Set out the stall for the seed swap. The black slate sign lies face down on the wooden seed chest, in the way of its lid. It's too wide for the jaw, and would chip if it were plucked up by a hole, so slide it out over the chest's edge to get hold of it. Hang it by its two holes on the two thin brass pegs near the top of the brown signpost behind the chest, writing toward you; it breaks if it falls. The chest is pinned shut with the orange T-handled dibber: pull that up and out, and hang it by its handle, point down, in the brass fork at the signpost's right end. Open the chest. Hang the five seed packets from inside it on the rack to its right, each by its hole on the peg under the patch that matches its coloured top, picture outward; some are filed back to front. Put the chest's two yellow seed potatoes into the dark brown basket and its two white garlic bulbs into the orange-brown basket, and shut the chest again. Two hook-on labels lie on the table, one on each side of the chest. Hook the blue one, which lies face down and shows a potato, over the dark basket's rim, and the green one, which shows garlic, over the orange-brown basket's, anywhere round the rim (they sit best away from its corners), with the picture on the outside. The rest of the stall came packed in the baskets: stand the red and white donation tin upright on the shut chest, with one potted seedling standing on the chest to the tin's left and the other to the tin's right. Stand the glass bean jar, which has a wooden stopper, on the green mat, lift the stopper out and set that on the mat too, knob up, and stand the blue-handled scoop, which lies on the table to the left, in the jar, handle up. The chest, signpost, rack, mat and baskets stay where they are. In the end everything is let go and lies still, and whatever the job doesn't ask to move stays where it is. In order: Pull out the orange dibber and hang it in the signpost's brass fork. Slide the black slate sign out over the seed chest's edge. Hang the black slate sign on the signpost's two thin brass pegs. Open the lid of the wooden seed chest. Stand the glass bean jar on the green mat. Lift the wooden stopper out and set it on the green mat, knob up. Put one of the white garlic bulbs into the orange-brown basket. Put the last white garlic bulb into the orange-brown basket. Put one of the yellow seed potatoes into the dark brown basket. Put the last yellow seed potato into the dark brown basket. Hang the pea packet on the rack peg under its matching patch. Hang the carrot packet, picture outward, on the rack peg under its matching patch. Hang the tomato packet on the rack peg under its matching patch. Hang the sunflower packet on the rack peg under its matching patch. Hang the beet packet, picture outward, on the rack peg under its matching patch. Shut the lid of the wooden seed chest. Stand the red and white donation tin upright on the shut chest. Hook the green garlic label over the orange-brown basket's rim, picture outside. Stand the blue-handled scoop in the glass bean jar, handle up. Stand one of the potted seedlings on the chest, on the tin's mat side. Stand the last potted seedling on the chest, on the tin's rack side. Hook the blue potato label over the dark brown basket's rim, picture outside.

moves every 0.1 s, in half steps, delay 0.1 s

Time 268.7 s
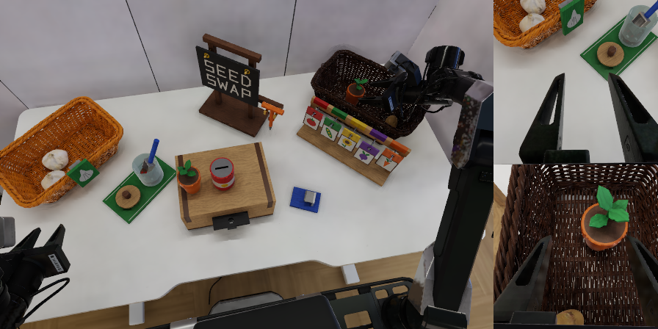C562 R582664394436558550562500579066 L412636290485553584598499517040

R510508512500502502500
R508510512
R508510510
R508512510
R507508507
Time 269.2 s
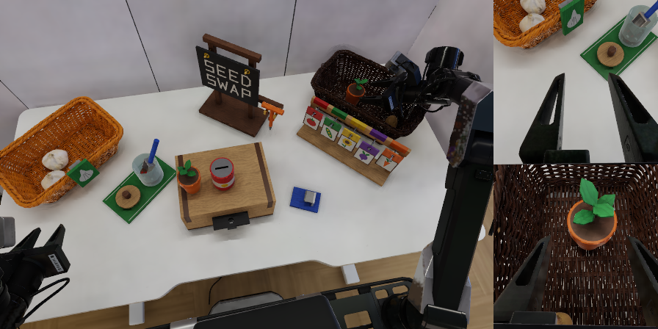C562 R584666397436558551562500578066 L412636290485553584598499517040

R504504503
hold
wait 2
R490510508502502500500
R482520517
R478526516
